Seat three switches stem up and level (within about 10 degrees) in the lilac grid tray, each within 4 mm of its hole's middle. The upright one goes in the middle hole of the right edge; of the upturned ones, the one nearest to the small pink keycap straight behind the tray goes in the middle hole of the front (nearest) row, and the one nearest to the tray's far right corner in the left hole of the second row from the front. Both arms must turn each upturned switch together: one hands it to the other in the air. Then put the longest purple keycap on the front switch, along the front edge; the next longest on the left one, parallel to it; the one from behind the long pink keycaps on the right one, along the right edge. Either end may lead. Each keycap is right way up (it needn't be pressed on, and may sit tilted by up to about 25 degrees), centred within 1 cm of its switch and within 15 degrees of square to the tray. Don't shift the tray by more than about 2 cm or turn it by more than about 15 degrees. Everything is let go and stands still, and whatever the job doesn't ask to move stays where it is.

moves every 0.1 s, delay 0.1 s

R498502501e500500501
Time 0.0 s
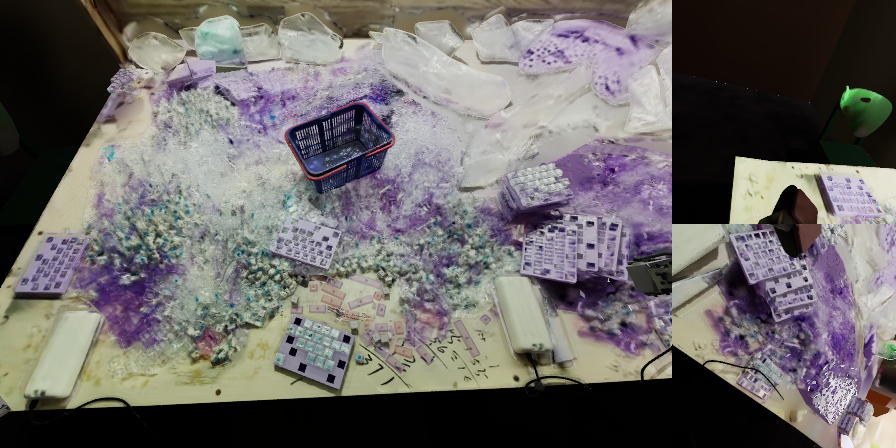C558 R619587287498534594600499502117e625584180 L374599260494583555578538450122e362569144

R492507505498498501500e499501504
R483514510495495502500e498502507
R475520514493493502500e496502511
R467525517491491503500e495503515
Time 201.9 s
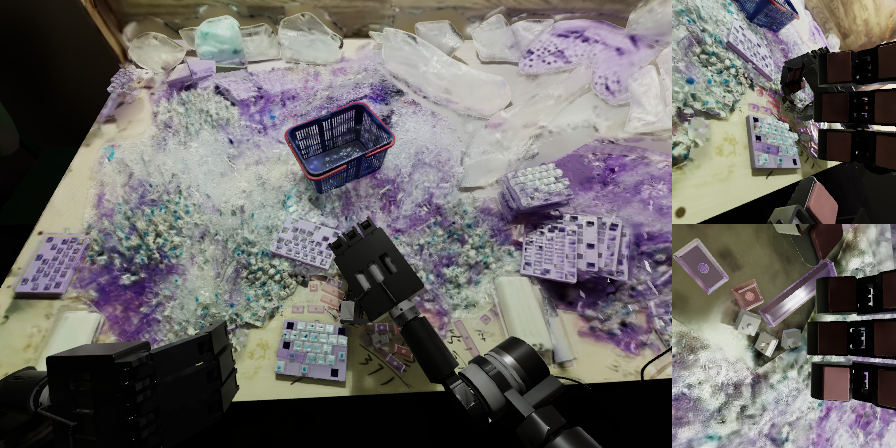C558 R513652309424561521532507595021e588582200 L460618254574542448434535434031e375585192

hold
hold
R500501500
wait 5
R500501500
R500502500
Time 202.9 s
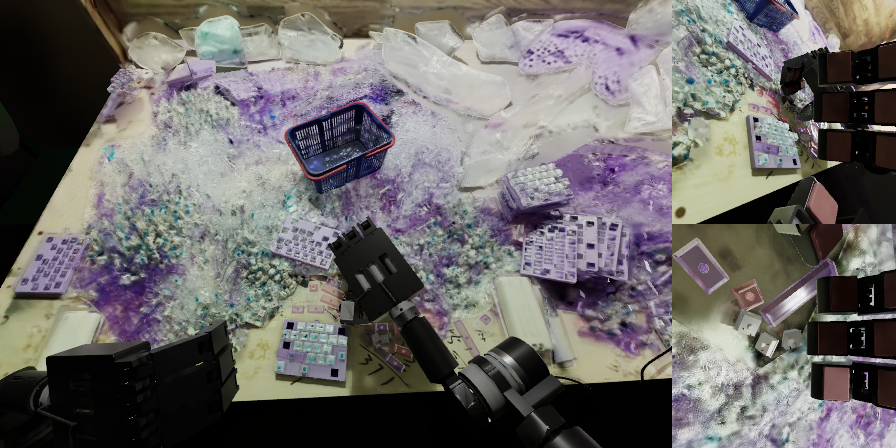C558 R513652309424561521532507595021e588582200 L460618254574542448434535434031e375585192

hold
hold
hold
hold
R498500499500495500500
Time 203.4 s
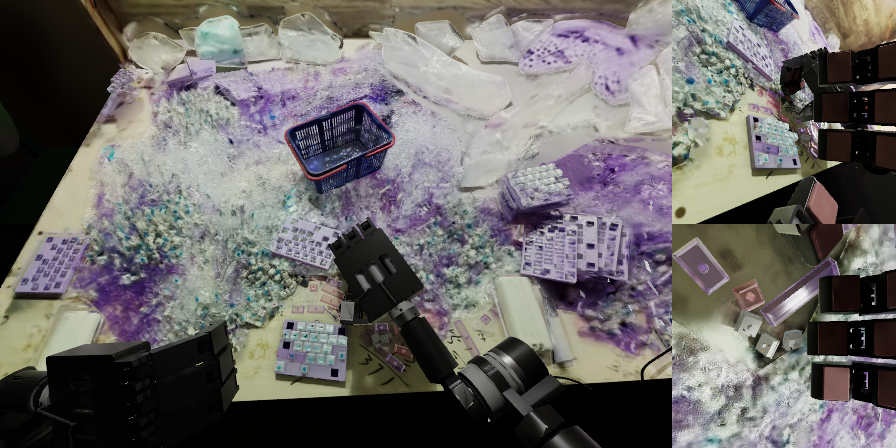C558 R513653309424561521532507595021e588582201 L460618254574542448434535434031e375585192

R496500498500490500500
R498500498501489499500
R499500498501489499500
R499500497501487499500
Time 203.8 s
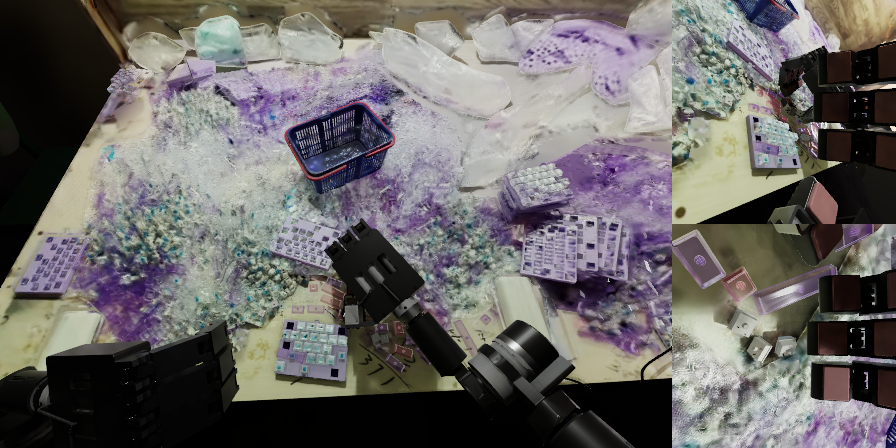C558 R511653307421561510518508598020e596584205 L460618254574542448434535434031e375585192

R499500496501485499500
R500500496501485499500
R500500496501485499500
R500500496501485499500
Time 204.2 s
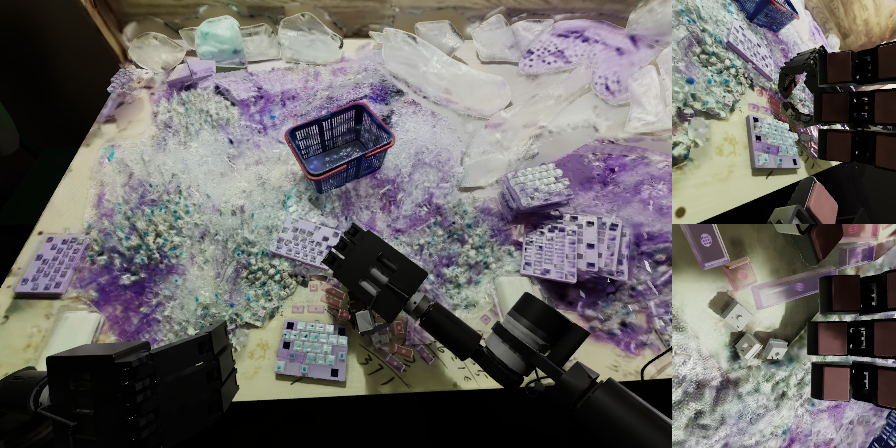C558 R510653305421560492496508600020e608585215 L460618254574542448434535434031e375585192

R499500496501485499500
R499501496501485499500
R500501496501485499500
R500500497501486499500
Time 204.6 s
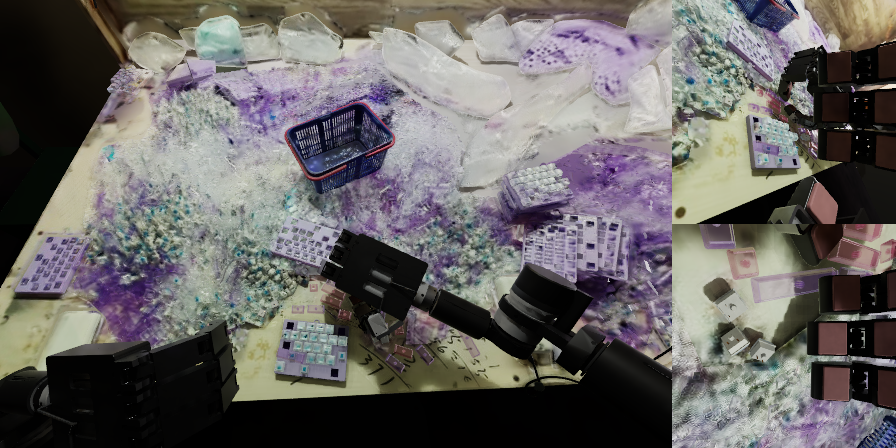C558 R509653302425561474472507596020e615582227 L460618254574542448434535434031e375585192

R500500497501487499500
R500500498500491500500
R500500501500497500500e494500501
Re495502495
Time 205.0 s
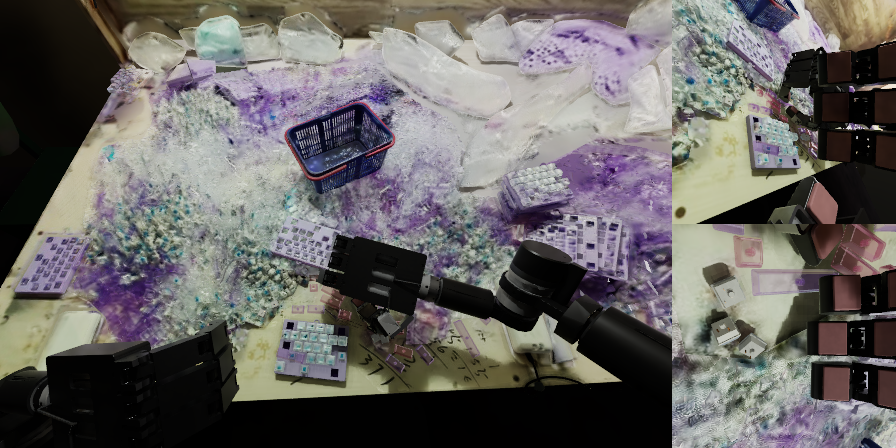C558 R509653301431561462457507590020e616579235 L460618254574542448434535434031e375585192

R500498500
R500496499
R500490500
R500484500
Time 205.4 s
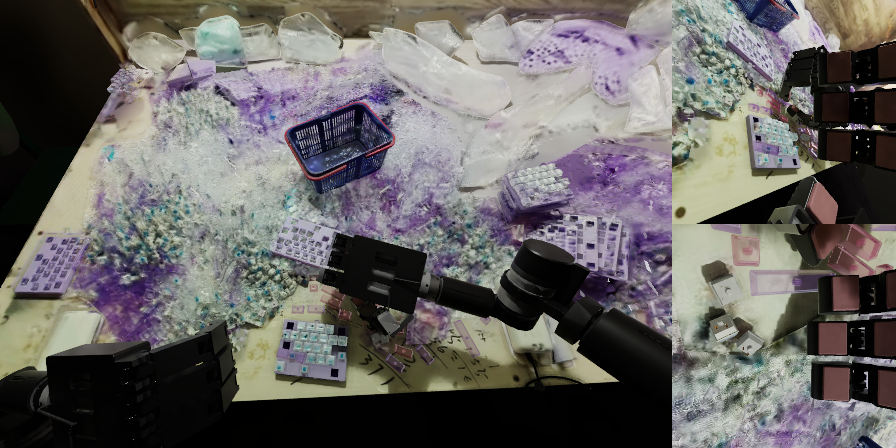C558 R509651301431561462457507590020e616580234 L460618254574542448434535434031e375585192

R501490500
R501498500e499502496
Re497502496
hold
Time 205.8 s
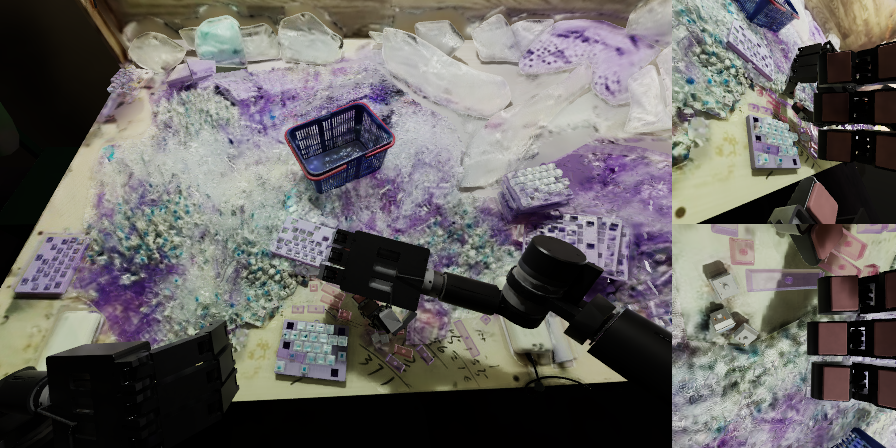C558 R509648301431561462457507590020e618580233 L460618254574542448434535434031e375585192

hold
hold
hold
hold
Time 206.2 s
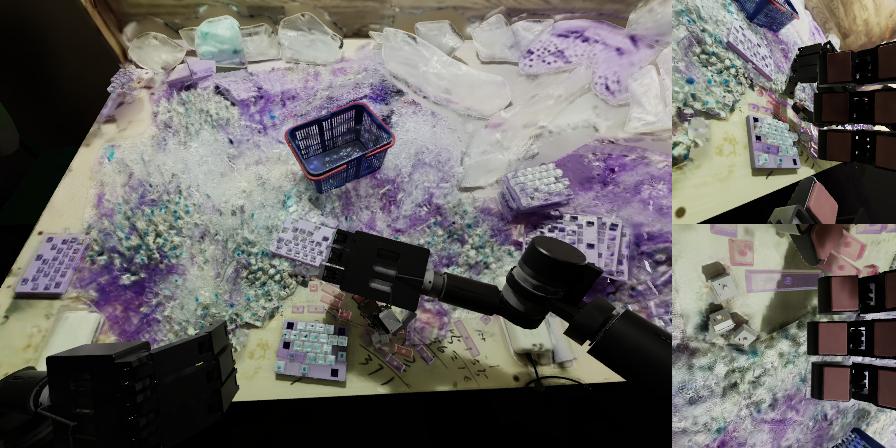C558 R509648301431561462457507590020e618580233 L460618254574542448434535434031e375585192

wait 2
R500496500
R500493500
R500496500
hold
R500500500500500500527
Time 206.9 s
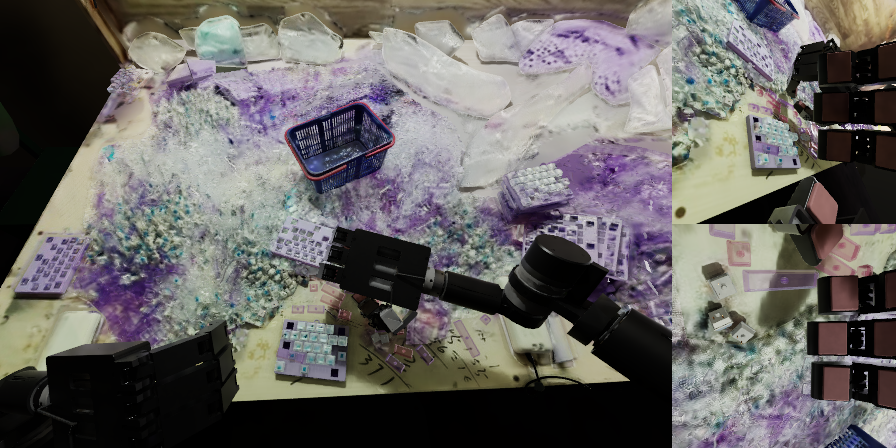C558 R509646301431561462457507590020e620580233 L460618254574542448434535434031e375585192

R500500500500500500527
R500499500500500500506
hold
hold
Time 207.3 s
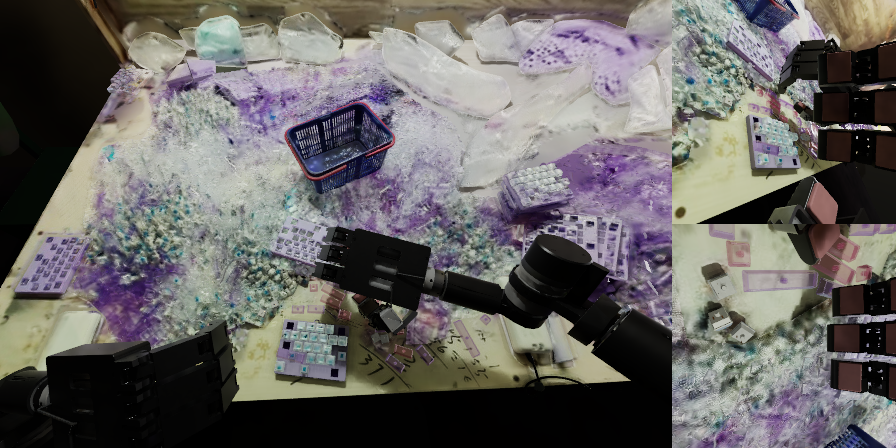C558 R509646301431561462457507590046e620580233 L460618254574542448434535434031e375585192

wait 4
R500500500500500500487
R500500500500500500487
hold
hold
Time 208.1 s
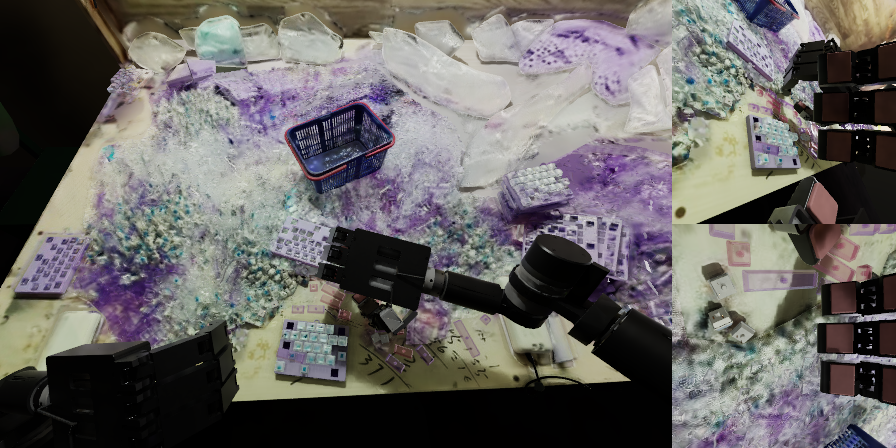C558 R509646301431561462457507590033e620580233 L460618254574542448434535434031e375585192

hold
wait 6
R499499500501501501500e498501498
R495497500502503502500e495503492
R491495500503505504500e489506485
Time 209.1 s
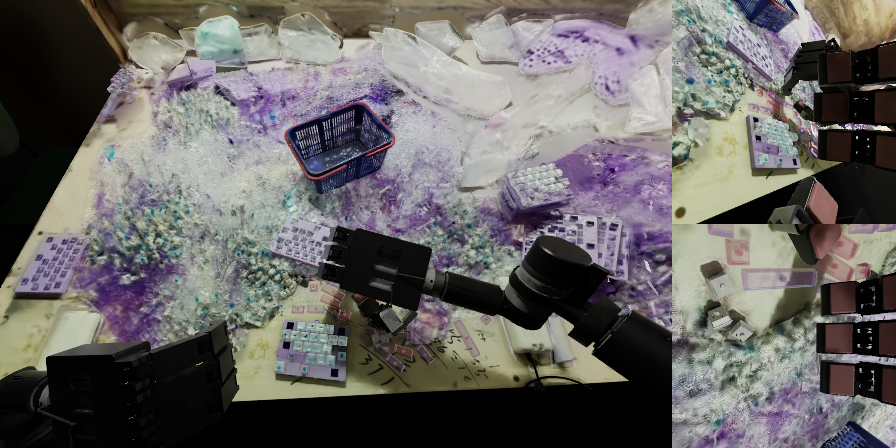C558 R509646301430561464458506591033e619580231 L460618254574542448434535434031e375585192

R489492501505508506500e484508478
R491492502504511507500e482509472
R495494502504513507500e480508468
R502497502504516506500e479507465
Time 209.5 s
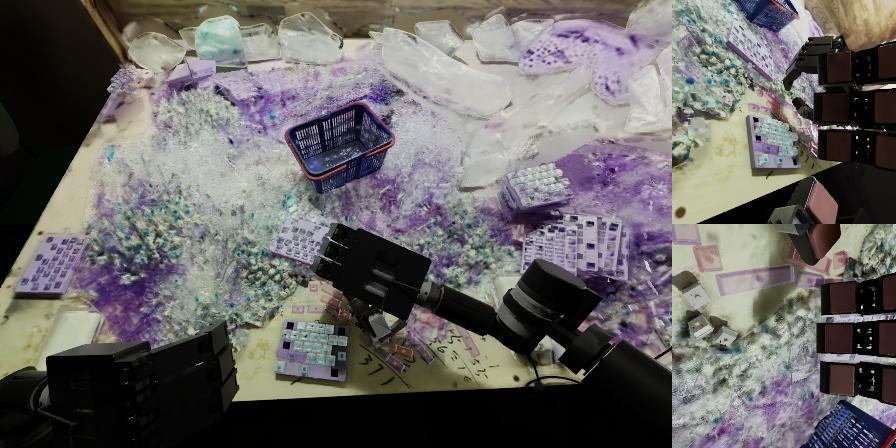C558 R505642302421557479471495596033e613583222 L460618254574542448434535434031e375585192

R508501502503517504500e480505464
R514505501502518503500e481503466
R517508499501517502500e483501469
R518510496499514500500e486500474
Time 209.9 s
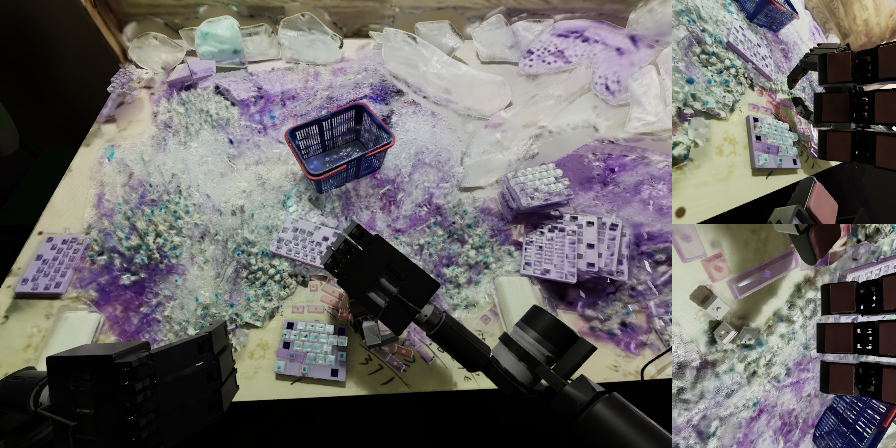C558 R510643304416553504497489599033e605585208 L460618254574542448434535434031e375585192

R516509496499511499500e490499479
R510506498500507499500e493499488
R504503499e497500496
hold
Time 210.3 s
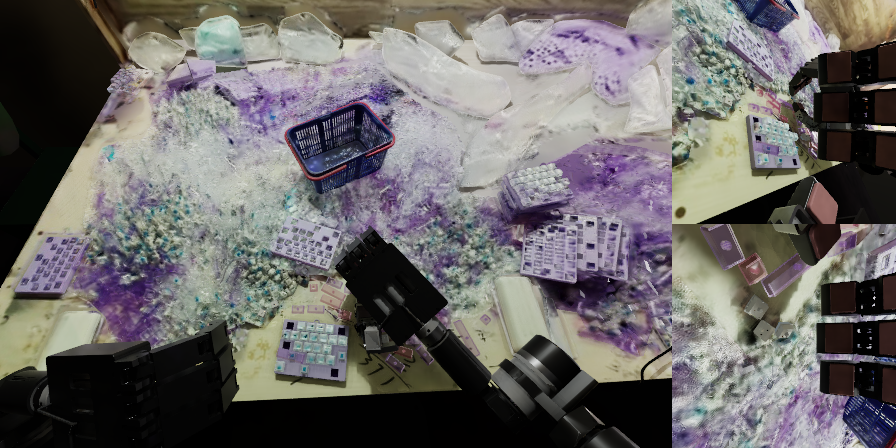C558 R515646303417554514510489599033e601585200 L460618254574542448434535434031e375585192

hold
hold
hold
hold
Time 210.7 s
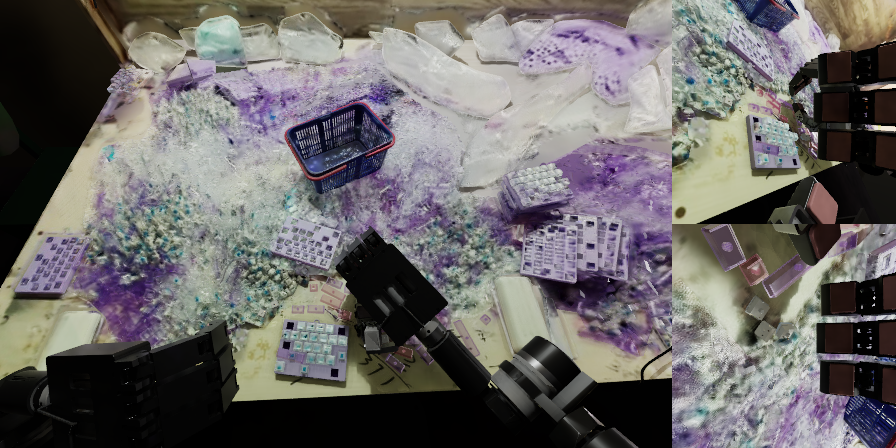C558 R515646303417554515511489599033e601585200 L460618254574542448434535434031e375585192

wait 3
R500502500
R500503500
R499502500
R499502500
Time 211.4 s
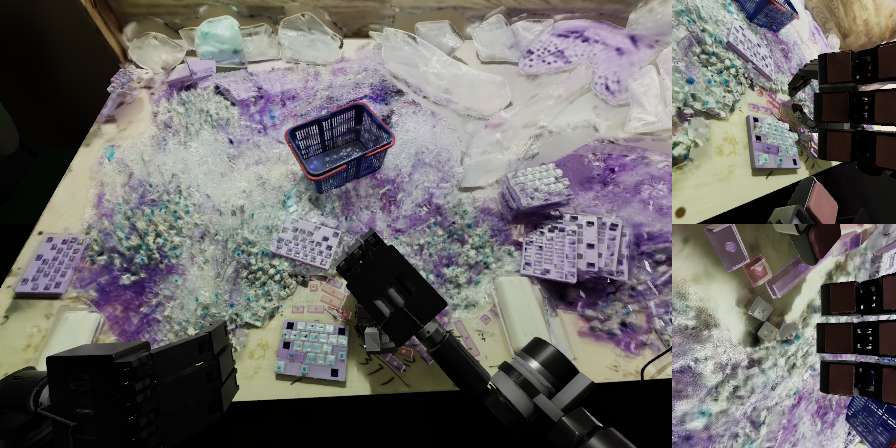C558 R515647303418555515511489599033e600585200 L460618254574542448434535434031e375585192

hold
R500501501
R500502501
R500502500
